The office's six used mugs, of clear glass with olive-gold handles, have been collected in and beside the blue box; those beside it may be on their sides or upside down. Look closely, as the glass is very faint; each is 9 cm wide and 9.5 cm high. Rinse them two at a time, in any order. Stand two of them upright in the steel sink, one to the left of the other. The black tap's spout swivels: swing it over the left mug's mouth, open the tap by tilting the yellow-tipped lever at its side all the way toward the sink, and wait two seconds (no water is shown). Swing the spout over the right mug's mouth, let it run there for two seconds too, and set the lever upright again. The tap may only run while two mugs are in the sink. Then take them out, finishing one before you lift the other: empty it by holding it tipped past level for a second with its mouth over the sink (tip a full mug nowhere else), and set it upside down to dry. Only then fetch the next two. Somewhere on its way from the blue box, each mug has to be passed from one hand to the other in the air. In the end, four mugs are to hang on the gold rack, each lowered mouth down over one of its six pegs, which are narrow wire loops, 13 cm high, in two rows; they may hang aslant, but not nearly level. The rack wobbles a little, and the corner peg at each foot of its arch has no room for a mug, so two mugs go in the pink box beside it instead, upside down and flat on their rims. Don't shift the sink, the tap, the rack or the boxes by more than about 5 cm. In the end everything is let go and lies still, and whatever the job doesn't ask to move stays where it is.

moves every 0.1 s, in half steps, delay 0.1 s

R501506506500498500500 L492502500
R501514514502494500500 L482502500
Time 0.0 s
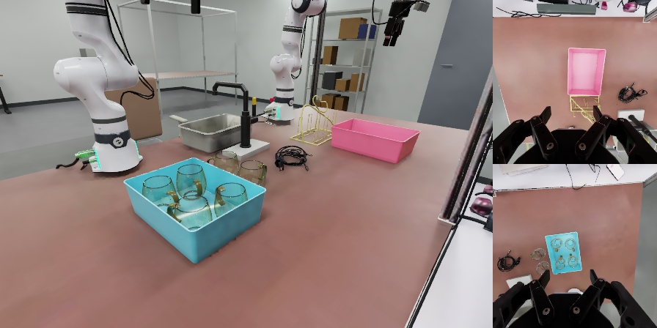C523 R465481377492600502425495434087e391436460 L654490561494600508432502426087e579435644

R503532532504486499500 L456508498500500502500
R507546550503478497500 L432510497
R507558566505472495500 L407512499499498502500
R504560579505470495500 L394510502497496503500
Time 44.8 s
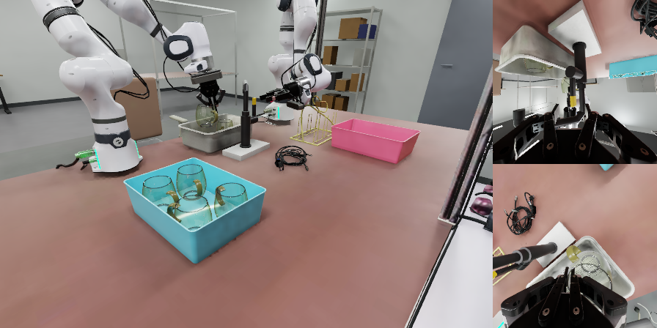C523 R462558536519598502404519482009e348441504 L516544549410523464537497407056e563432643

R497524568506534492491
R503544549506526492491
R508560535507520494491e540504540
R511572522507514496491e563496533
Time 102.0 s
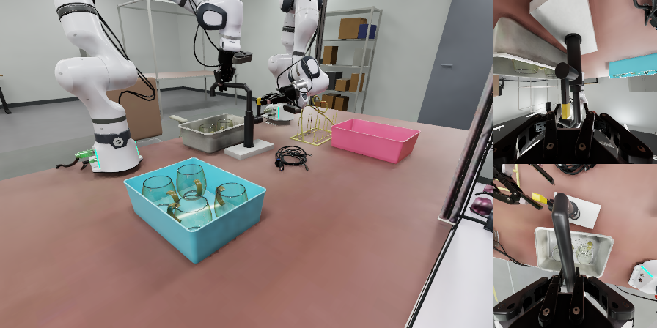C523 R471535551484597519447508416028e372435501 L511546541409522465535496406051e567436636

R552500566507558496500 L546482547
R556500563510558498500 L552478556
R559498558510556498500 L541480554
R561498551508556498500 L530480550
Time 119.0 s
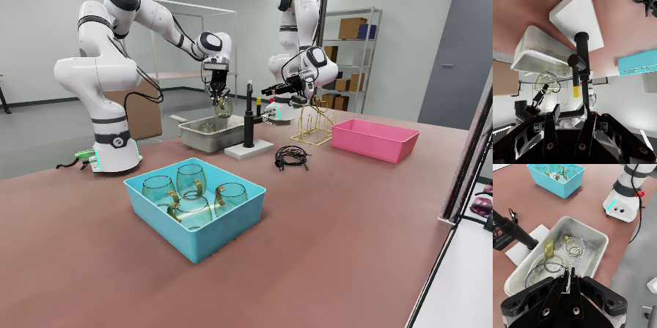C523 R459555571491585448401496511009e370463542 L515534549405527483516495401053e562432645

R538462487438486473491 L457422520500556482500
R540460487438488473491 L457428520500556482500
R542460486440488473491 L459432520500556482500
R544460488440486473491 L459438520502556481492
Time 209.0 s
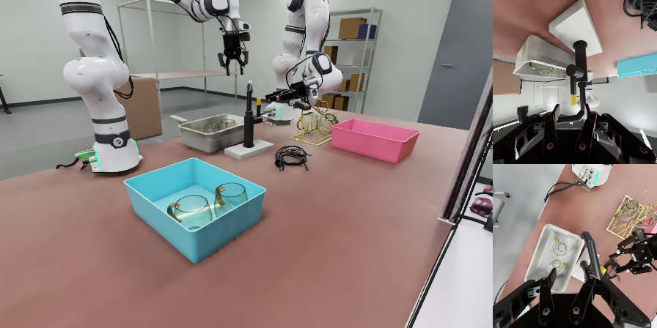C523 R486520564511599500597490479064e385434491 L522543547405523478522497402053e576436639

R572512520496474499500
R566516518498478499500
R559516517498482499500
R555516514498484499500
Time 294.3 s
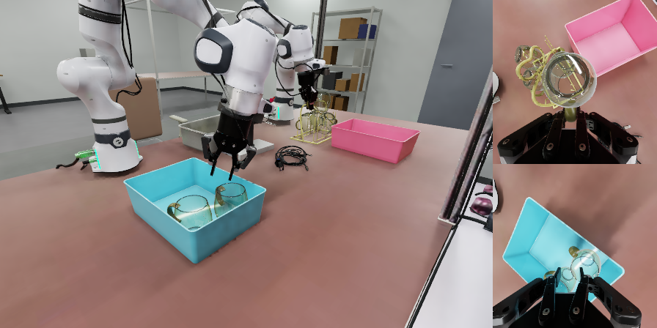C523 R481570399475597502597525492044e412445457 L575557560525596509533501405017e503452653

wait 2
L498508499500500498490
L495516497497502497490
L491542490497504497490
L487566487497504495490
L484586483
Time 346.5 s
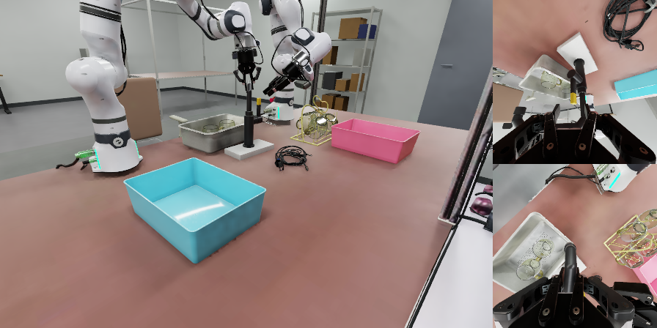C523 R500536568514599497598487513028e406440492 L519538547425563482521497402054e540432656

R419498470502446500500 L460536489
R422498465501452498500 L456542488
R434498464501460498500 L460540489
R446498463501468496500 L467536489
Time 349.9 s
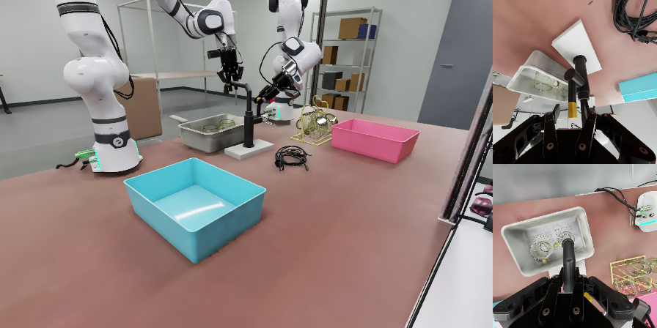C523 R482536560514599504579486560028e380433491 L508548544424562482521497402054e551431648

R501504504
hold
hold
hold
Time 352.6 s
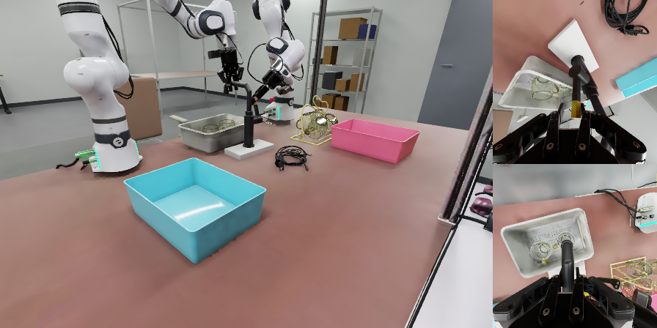C523 R482536561513599505579486560028e381433491 L500551550436570469518474405036e529435665

L488544538461498464500
L495538530468500470500
L500534525476500477500e475522541
L505530519481498482500e485514524
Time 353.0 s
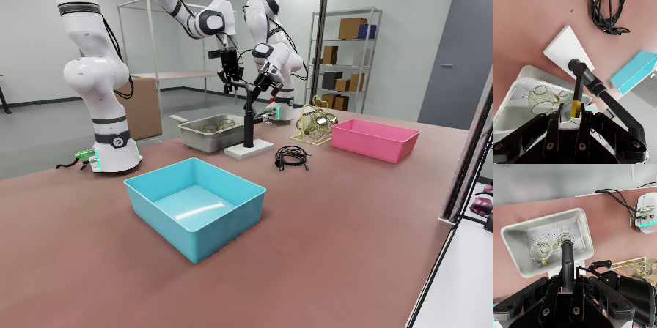C523 R482536561513599505579486560028e381433491 L496556555448573456512455412036e518441678

L506530519485498487500
L505530519489498488500
L505530519489498490500
L506522517492498492500
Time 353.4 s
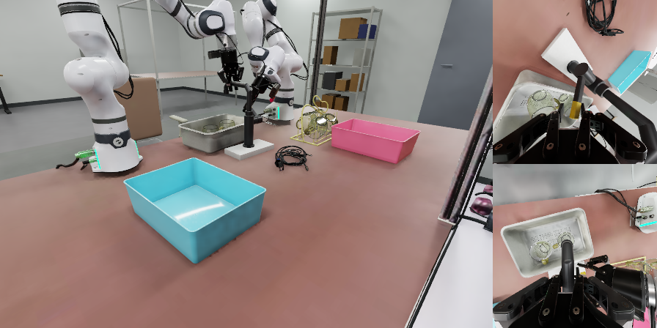C523 R482536561514599505579486560028e381433491 L495559556452573450509448415036e515443680

L508522515492498492500
L509524514494498491500
L509522512494498493500
L511518510495498495500
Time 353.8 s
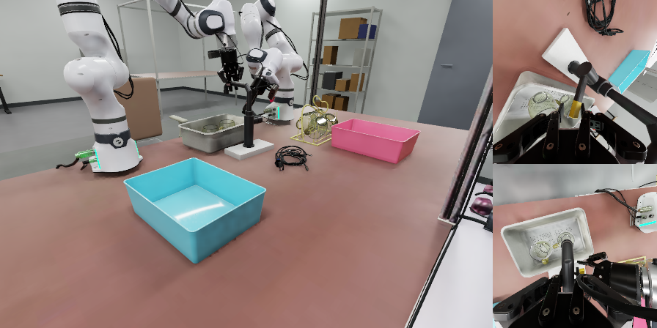C523 R482536561514599505579486560028e381433491 L495561557454572449507446416036e513444681

L512516509497498495500
L511516512
L511516512
L511516512
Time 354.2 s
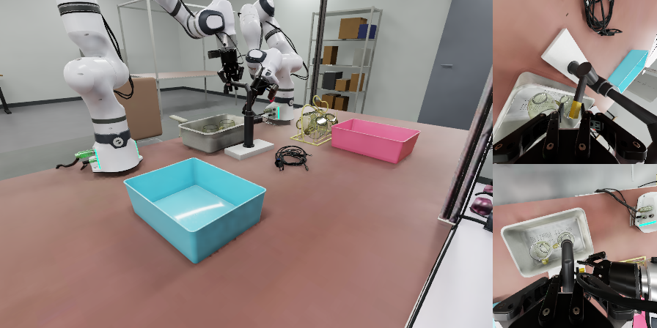C523 R482536561514599505579486560028e381433491 L495561557454572448507445417036e513445681

L511514512
L511514512
L511514512
L511514512
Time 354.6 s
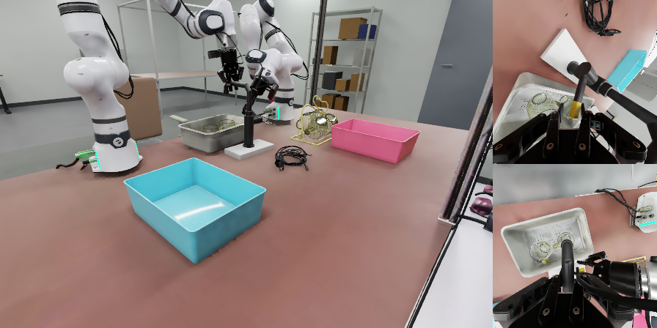C523 R482536561514599505579486560028e381433491 L495561556454572448507444417036e513445682

L511514512
L511514512
L511514512
L511514512
L511514512
L511514512
L511514512
L511514512
L511514512
L511514512
L511514512
L511514512
L511514512
L511514512
L511514512
L511514512
L511514512
L511514512
L511514512
L511514512
L511514512
R495500497500496500500 L511514512
R490500494500492500500 L511514512
R480500484500478500500 L511514512
R472498476502466500500 L511514512
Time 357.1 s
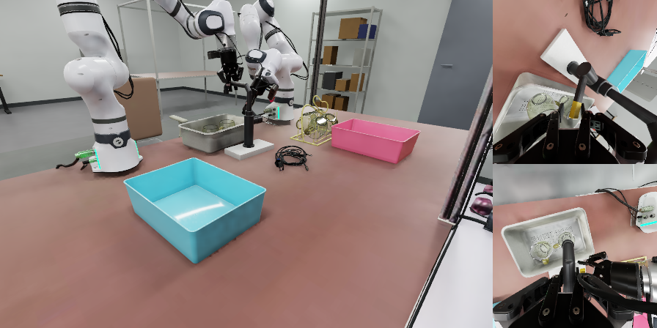C523 R482536560514599504578487561028e380433491 L495561556454572448507444417036e513445682

R461496466502456501500 L511514512
R455496457504450501500 L511514512
R454498451504448501500 L511514512
R455498447502448500500 L511514512
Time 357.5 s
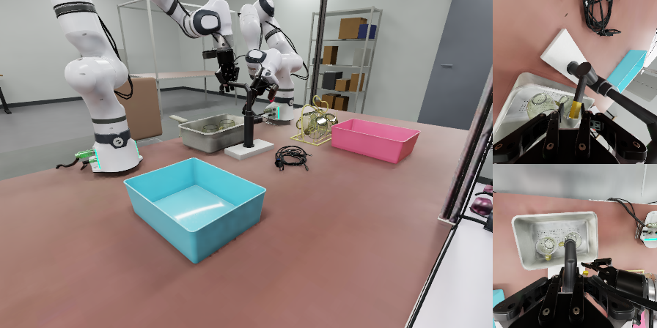C523 R478536557512599507564487576028e374433491 L495561556454572448507444417036e513445682

R459498446502450500500 L511514512
R463500449502454501500 L511514512
R470500458503462503500 L511514512
R475500463503468503500 L511514512
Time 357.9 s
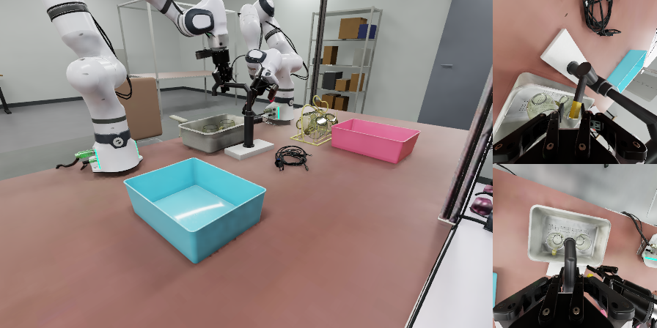C523 R473536549511599509542487590028e366433489 L495561556454572447507444417036e513445682

R479500472505472503500 L511514512
R482500475505476503500 L511514512
R482500477505476503500 L511514512
R483500479505480503500 L511514512
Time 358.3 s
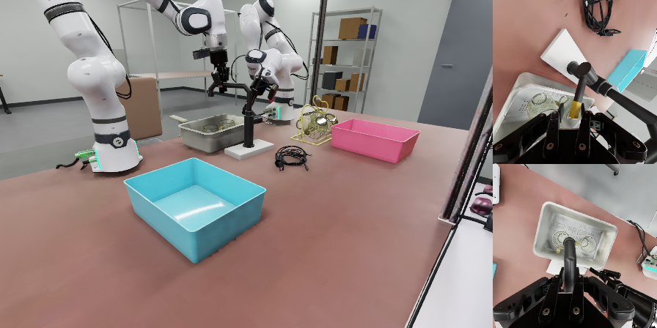C523 R471536545510599510533487594028e363433487 L495561556454572447507444417036e513445682

R483500481505480503500 L511514512
R483500481505482503500 L511514512
R487500487503486505500 L511514512
R488500491505490505500 L511514512
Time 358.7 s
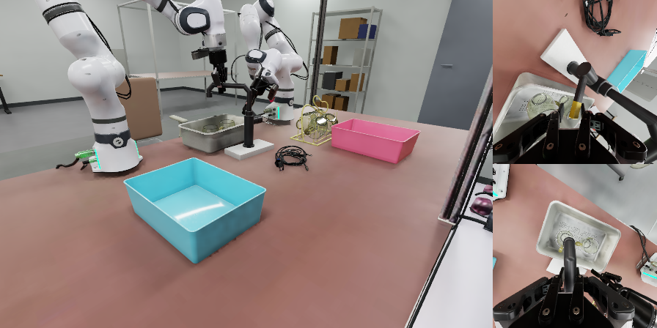C523 R470536543509599510526487596028e361433486 L495561556454572447507444417036e513445682

R489500496505492505500 L511514512
R489500498505494503500 L511514512
R489500498505494503500 L511514512
R489500498505494503500 L511514512
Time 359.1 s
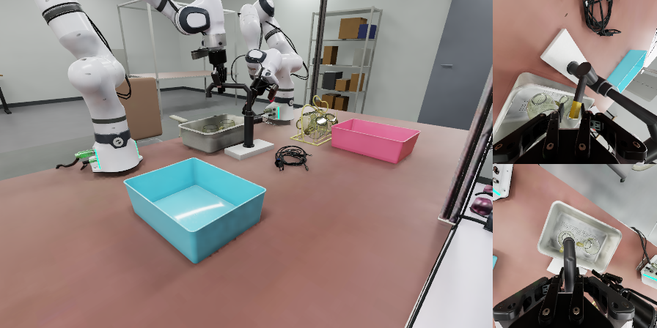C523 R470536542509599511524487596028e361433486 L495561556454572447507444417036e513445682

R492500500505494503500 L511514512
R492500500 L511514512
R494500499 L511514512
R496502501 L511514512
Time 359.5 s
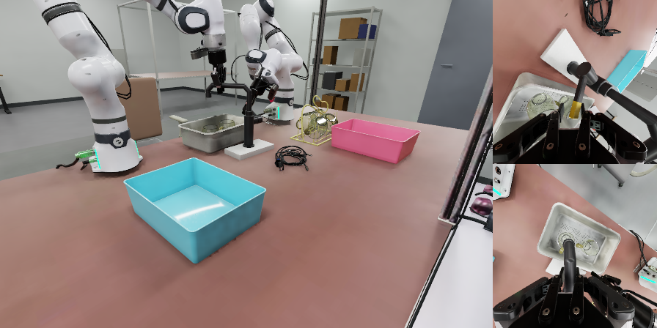C523 R469536542507599513522486597028e360433486 L495561556454572447507444417036e513445682

L511514512
L511514512
L511514512
L511514512
L511514512
L511514512
L511514512
L511514512
L511514512
L511514512
L511514512
L511514512
R504498501 L511514512
R504498501 L511514512
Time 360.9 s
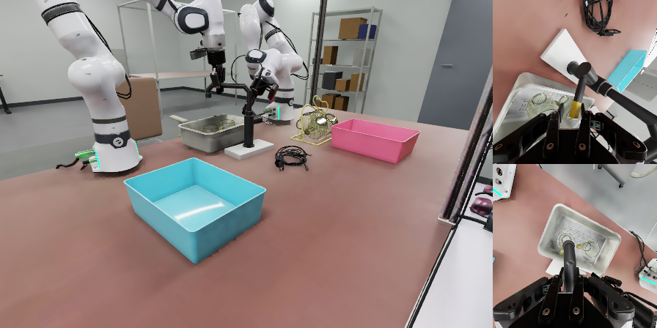C523 R469536542507599513522486597028e360433486 L495561556454572447507444417036e513445682

R504498501 L511514512
R504498501 L511514512
R504498501 L511514512
R504498501 L511514512
R504498501 L511514512
R504498501 L511514512
R504498501 L511514512
R504498501 L511514512
R504498501 L511514512
R504498501 L511514512
R504498501 L511514512
R504498501 L511514512
L511514512
L511514512
L511514512
L511514512
L511514512
L513510511502498500500
L514504509504498501500
L519488504510498506500
L524474498517498512500
L525460492528498522500
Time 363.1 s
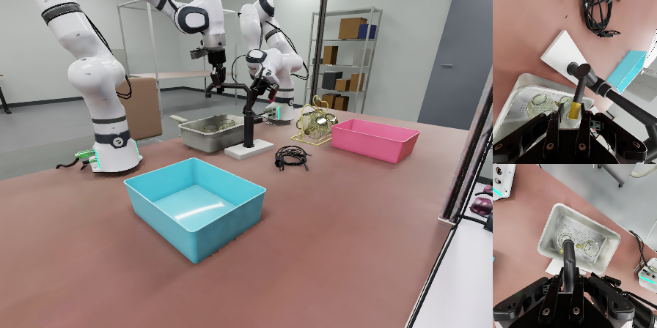C523 R469536542507599513522486597028e360433486 L497561556455573448507445417036e513444681

L515452486534500533500
L510454481540502538500
L511458475541500542500
L514458462541500544500
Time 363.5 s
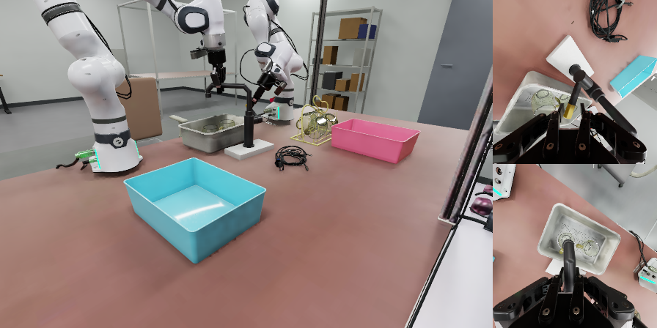C523 R469536542507599513522486597028e360433486 L502555555448575459513460409036e519440677

L517460449539500544500
L521462440540500546500
Re510498489 L525466432540498546500
Re510498489 L526472428530498540500
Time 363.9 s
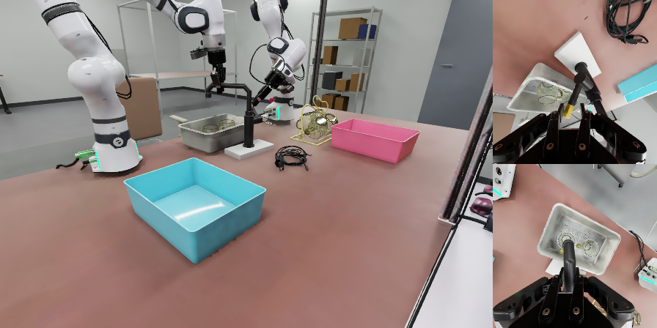C523 R469536542507599513522486597028e360433486 L507551551435572476519484403036e532434663

L526478428523498536500
L517484441515500527500
L511488452509500521500
L506492464503500514500
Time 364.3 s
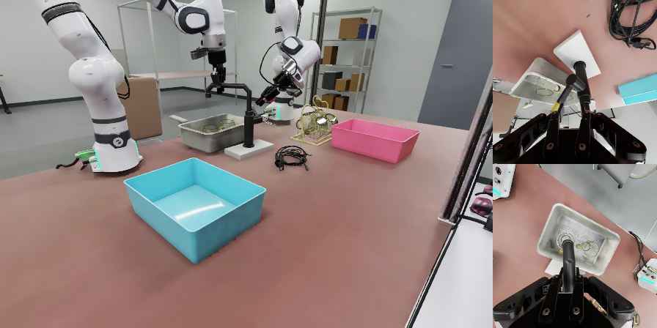C523 R469536542507599514521485597028e361433485 L511549545427566482520495402036e547431651

L502494473502500508500
R501500506498508500500 L501496479
R503500514498514500500 L504496481
R511500528500528500500 L504496483
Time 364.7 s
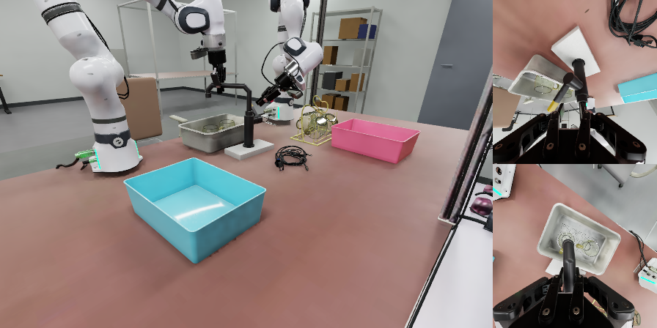C523 R469536542507599513523486596028e361433485 L511549543425564482520496402036e553431647

R516502543500538500500 L504498483
R523502554500546500500 L506492488501498504518
R529502561500550500500 L509488494501498504518
R535502562500554502500 L519476510501500504517
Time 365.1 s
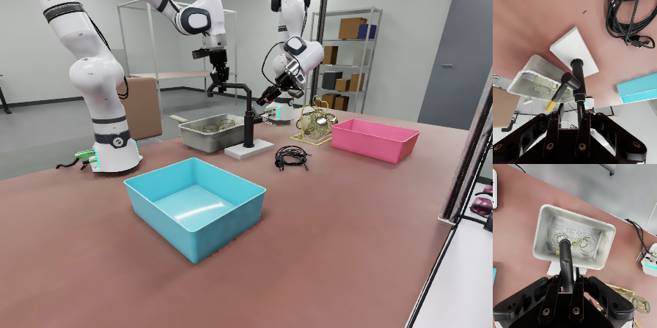C523 R471536547510599511541486590028e364433486 L512548542425564482521496402043e554431647

R541502560500554502500 L526464523
R547502559502554501500 L536452531
R551502558502554501500 L547446534
R555502553504554501500 L543456533498500492500
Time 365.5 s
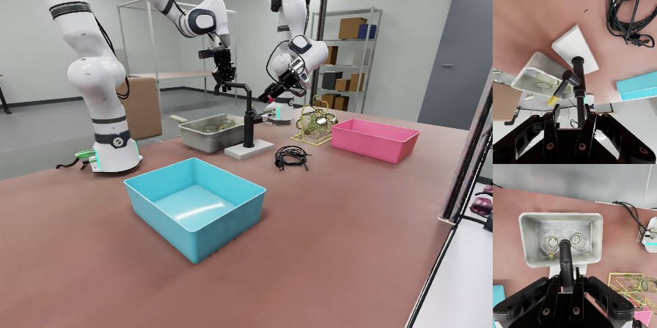C523 R476536555513599506565487575028e372433489 L514544543422560483520498402054e553431649

R559502550504556501500 L536468533500498490500
R562502545504556501500 L523486529500498490500
R565500540504554501500 L515496527500498492500e458502530
R566500536503554503500 L509500522e471502523
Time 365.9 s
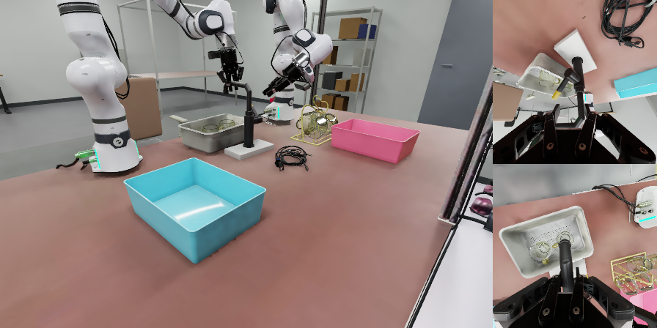C523 R485536562516599502585485550028e384434491 L519539544424562482521497402054e546431653

R565500530503554505500 L507500521
R565498524503554505500 L505500519
R560496519503548503500 L502500518
R549496515501538504500 L500500516
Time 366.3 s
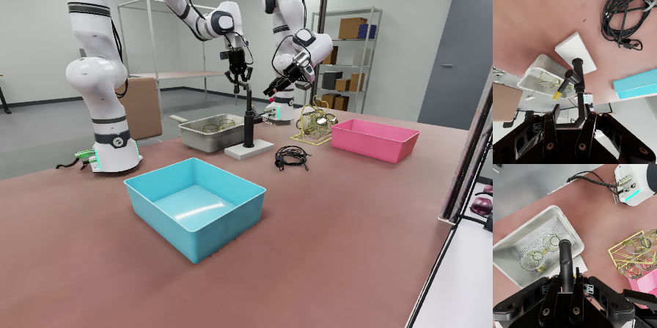C523 R494537565516599499596485524028e396436491 L520539545424562482521497402054e545431655

R540494511501532504500 L501498512
R530494507501526504500 L500498508
R526492506500522502500
R524492505500520502500
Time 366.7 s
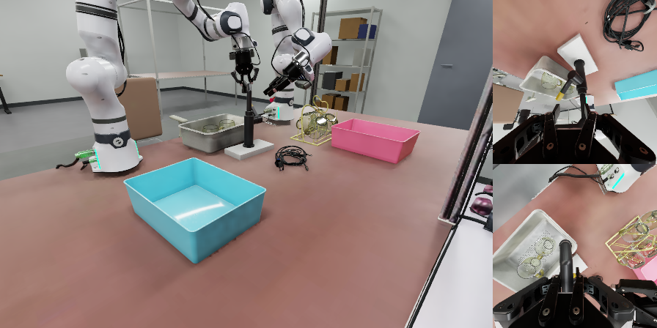C523 R499537566515599498598486510028e403438492 L520539547425564482521497402054e542431656

R522492505500518500500
R522490505500518502500 L499500496
R520490506500518502500 L499500494
R515490505499512502500 L497498495
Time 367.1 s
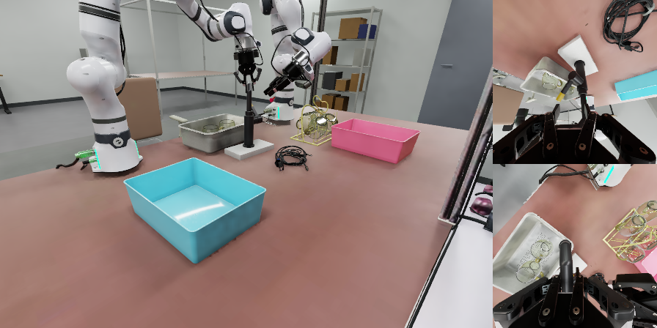C523 R502537566514599496599486499028e406440492 L520539548426564482521497402054e541431657

R512490506500508500500 L497498495
R505490505 L497498495
R503490503 L497498495
R502488501 L497498495
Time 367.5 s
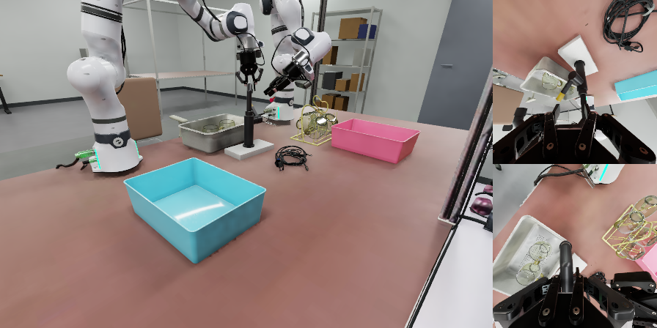C523 R503538567514599496599486496028e408441492 L520539548425564482521497402054e541431657

R502488501498500500528 L497500497
R500490500498500500528 L497500497
R500492500500500500528
R496496499500500502515
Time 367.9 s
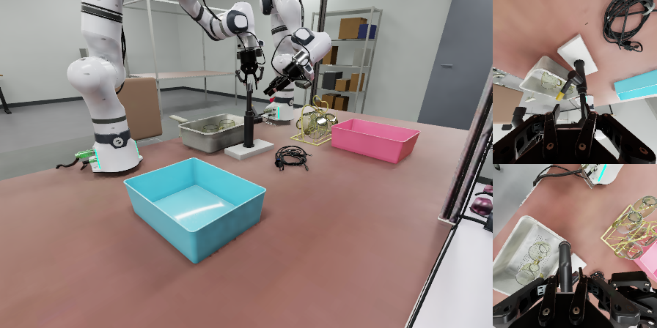C523 R505536567515599496599485496054e408441492 L520539547425564482521497402054e541431657

R494502499
R494502499
R494502499
R494502501
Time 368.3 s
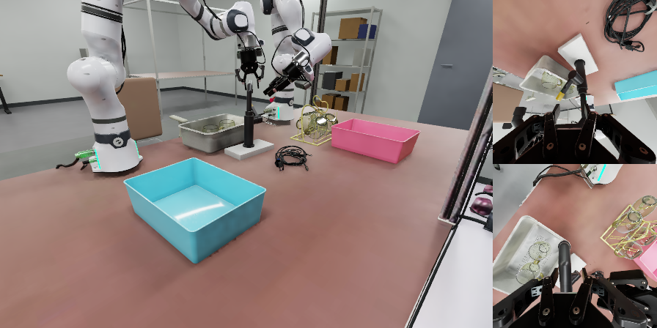C523 R504536567514599495599486496056e408441492 L520539548425563482521497402054e542431657

R494502501 L501498496
R496502501 L501498496
hold
hold
hold
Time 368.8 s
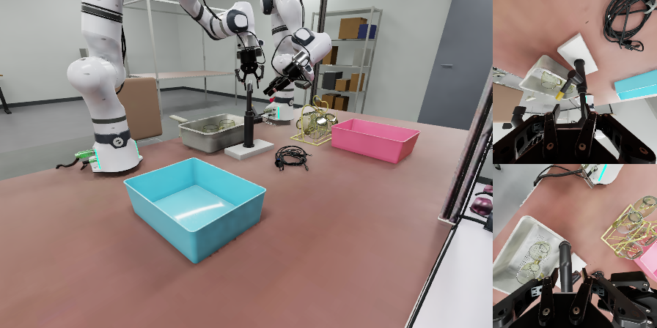C523 R504536567514599495599486496056e408441493 L520539547425563482521497402054e542431656

hold
hold
hold
hold
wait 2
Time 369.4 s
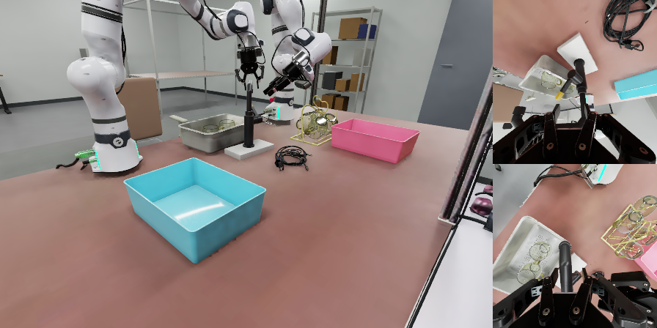C523 R504536567514599496599486496056e408441492 L520539547424563482521497402054e542431656

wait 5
R500492500 L497506505497498503492
R498486500 L492512508493496506492
R496466501 L481528517485488514493
R494448501 L472544529477480518500
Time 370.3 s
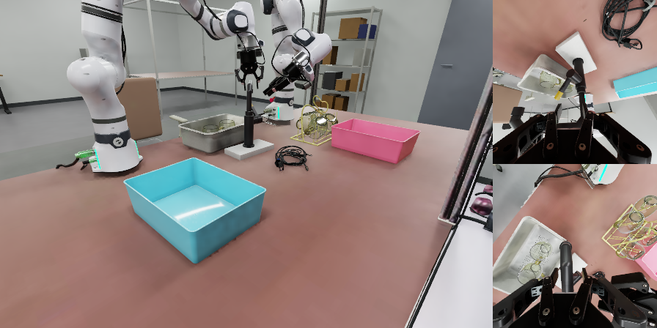C523 R503536567513599496599487496056e408441492 L519538546423561479522494403046e542431656

R492426500 L465560543472474521500
R489410498 L461568552470472521500
R489408496 L464566556470472519500
R489412496 L467562553470474519500
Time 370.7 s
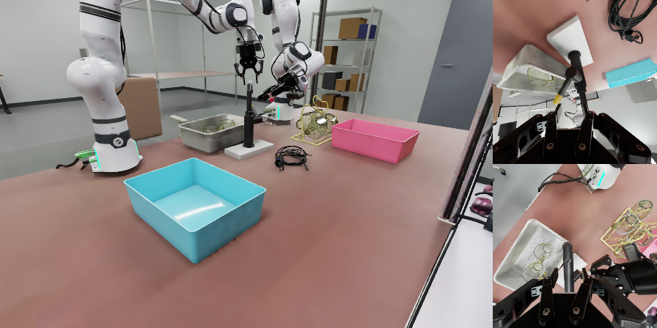C523 R502529568513599497599487496056e406440492 L513545550420545460536483408046e542431657

R491432496 L475548541477480516500
R495448495 L481534531483486514500
R497468497 L482518512490492511500
R499480496 L482508500494494508500
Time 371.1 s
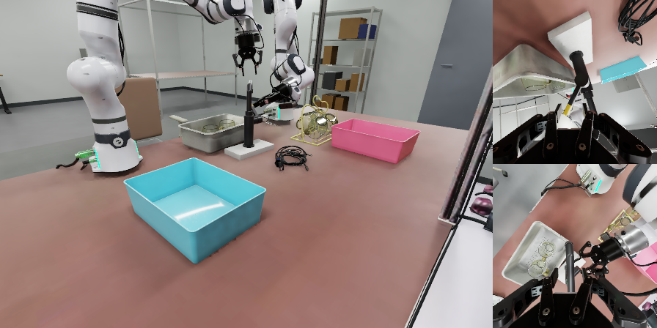C523 R501520568514599496599486496056e403439492 L510553555422534448546475415046e545431654

R499484496 L469508489497496505500
R499486496 L458512479
R499486496 L448516469
R499486496 L444518464
